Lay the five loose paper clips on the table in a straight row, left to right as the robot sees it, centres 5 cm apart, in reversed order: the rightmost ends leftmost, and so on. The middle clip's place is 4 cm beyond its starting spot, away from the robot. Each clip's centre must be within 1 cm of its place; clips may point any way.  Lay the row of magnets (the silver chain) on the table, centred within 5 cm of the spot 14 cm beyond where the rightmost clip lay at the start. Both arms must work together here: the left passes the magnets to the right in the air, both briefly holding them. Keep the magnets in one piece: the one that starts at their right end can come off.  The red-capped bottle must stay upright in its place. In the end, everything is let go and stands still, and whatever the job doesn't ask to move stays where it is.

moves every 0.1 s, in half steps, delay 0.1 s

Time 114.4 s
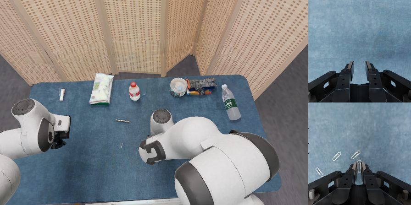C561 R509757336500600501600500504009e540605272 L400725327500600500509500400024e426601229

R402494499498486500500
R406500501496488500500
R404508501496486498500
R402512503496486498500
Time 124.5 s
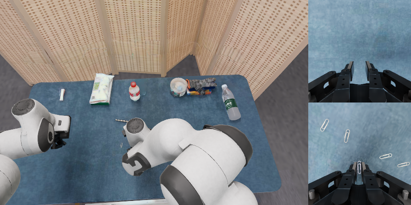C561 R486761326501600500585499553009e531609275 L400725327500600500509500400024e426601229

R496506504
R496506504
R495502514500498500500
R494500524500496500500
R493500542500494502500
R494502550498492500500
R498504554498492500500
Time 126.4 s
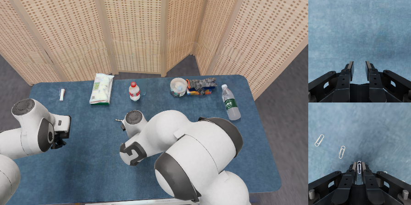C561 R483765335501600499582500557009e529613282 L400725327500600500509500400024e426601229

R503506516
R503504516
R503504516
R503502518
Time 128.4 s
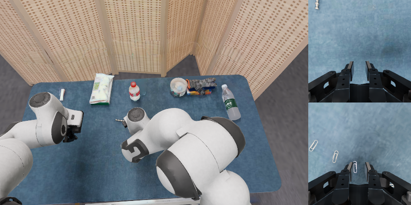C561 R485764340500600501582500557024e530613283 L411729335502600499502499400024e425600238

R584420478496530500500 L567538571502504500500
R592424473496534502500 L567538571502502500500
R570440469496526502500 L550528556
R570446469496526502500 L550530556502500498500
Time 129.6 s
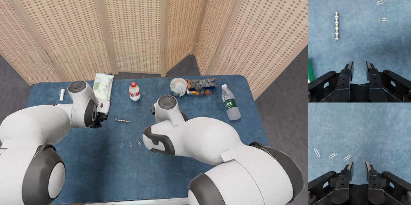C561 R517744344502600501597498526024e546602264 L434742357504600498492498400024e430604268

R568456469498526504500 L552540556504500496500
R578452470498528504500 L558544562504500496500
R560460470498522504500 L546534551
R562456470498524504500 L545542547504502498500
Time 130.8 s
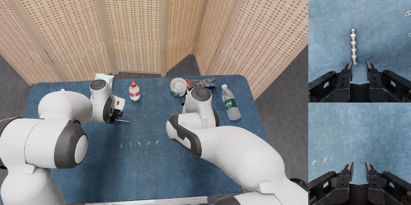C561 R544730345500600501599500489024e556600248 L449760369506600496485497401024e435616290

R514476471498512502500 L511502517506498498500
R510480471498510502500 L511500515506498498500
R508478473498512502500 L511498515506498498500
R504476472498514502500 L511496515506498498500
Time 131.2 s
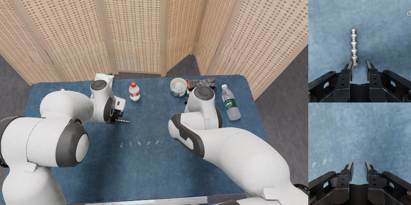C561 R546728345501600501599500484024e556600246 L450761370506600496485497401024e436616291

R502478472496510502500 L509494515506498498500
R500480472496506502500 L509494515506498498500
R498484474 L509494515506498498500
R498486476 L507494511506498498500
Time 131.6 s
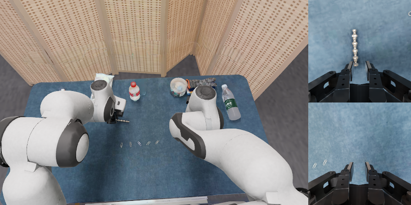C561 R547727344500600501598500480024e556600245 L450761370506600497485498401024e436617291

R498488476 L506496506
R498488478 L504498502
R497488480
R497492484
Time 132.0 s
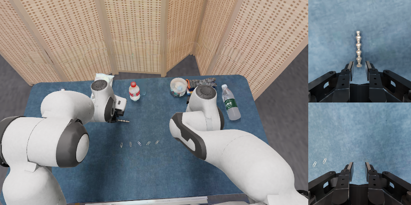C561 R547726343500600499598499479024e557600243 L451761372507600499485500401024e436617291

R497498488
R497502492
R496504496
R498504500
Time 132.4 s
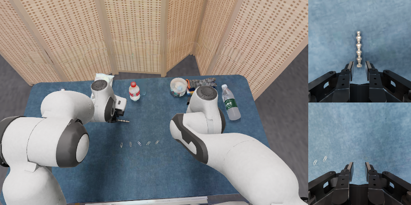C561 R547725341500600499598500479024e557600241 L451761372507600499486500401024e436617291

R498502504
R498502504
R498502504
R498502504
R498502504
R498502504
R498502504
R498502504
R498502504
R498502504 L500508500
R500502504 L500514502
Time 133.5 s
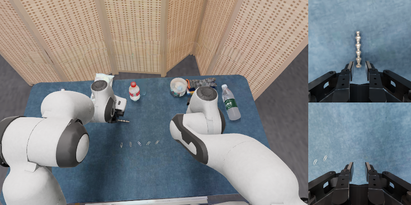C561 R547725341500600499598500479024e557600240 L451761372507600499486500401024e436617291

R500502504 L500520502
L500518502
L500520504
L502520506
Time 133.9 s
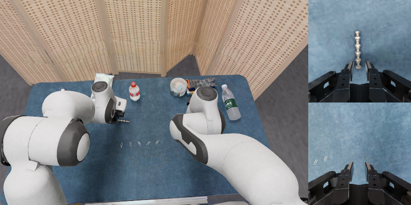C561 R546725341500600499598500478024e557600240 L451763371506600499486500401024e436617292

L502518506
L501518508
L501518508
L501514508
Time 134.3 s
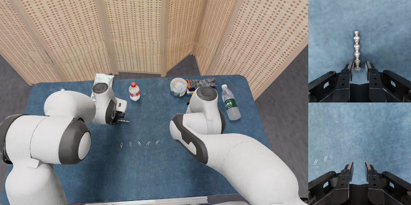C561 R546725341500600499598500478024e557600240 L451765371506600499486500401024e436618293

L501510510
L501506510
L501504510
L501504512
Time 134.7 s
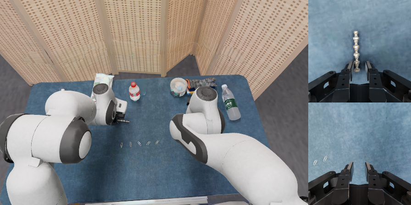C561 R547725341500600499598500478024e557600241 L451766371506600499486500401024e436619294

L501504510
L501504510498500498476
L499504510498500498476
L499504508498500500477
L500502504498500500490
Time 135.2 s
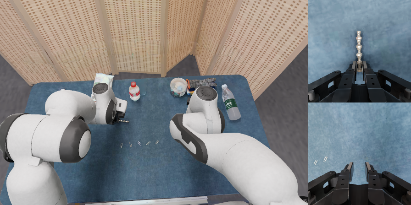C561 R546725341500600499598500478024e557600241 L451766372507600500486501401011e436619294

L500502498498502500489
L500502496498502500489
L500502494
L500502494
L500502494
L500502494
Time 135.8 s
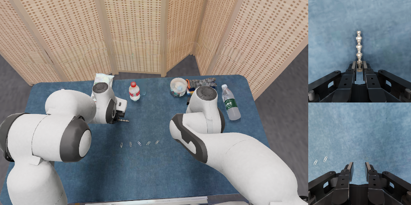C561 R546725341500600499598500478024e557600241 L451766373507600500487501401011e436620295

L500502496
L500502496
L500502496
L500502496
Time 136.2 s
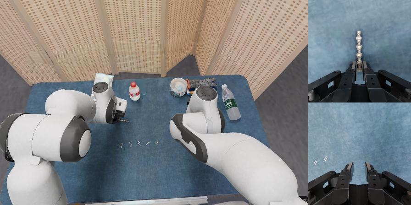C561 R546725341500600499598500479024e557600241 L451766372507600499486500401011e436620295

L500502496
L500502496
L500502496
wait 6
L500488496
L500472494
L507454488494490498490
L511436485490480493490
L517424483487466489490
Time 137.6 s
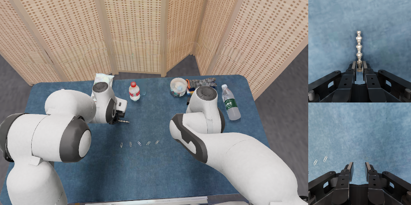C561 R547725341500600499598500479024e557600241 L452766371507600498486499401011e436619295

L523414490487458487490
L525412490485454487490
L527414488485452487490
L529420484483450487490
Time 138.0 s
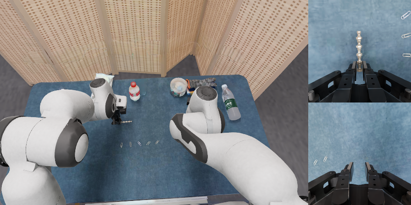C561 R547725341500600499598500479024e557600241 L456760366516598488505487401011e435616291

L531426482483450487490
L534432480483450489490
L534434478483450489490
R498500500502500504516 L536438477483450489490
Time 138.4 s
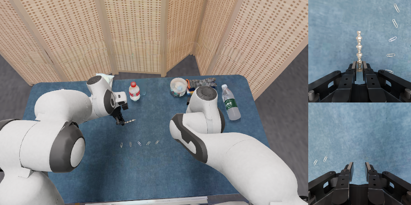C561 R547725341500600499598500479024e557600241 L463754362527594481526474407011e435614288

R498500500503500508516 L536440473483450489490
R486500505507500521516 L536442471483452489490
R475500510510502531500 L535444466483452489490
R452502521513502539500 L533448466481450491490
